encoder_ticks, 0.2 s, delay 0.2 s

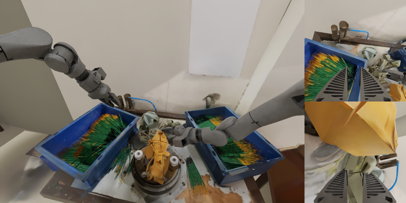R joints 26 -41 -153 -95 8 9 -27, 415 -35 58, 47 72 -52, 48 29 83, 47. L joints -31 71 98 -100 -133 55 29, 458 226 252, 41 -31 -85, -20 -95 25, 35. Base. Camera -116 26 636, 85 -1 -53, 0 -100 2
2344,1580,306,963,2138,2153,1744,47,1698,2856,3167,916,532,2678,2380,35,0,0,2048

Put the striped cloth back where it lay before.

2355,1576,289,941,2124,2137,1746,6,1698,2856,3167,916,532,2678,2380,36,0,0,2048
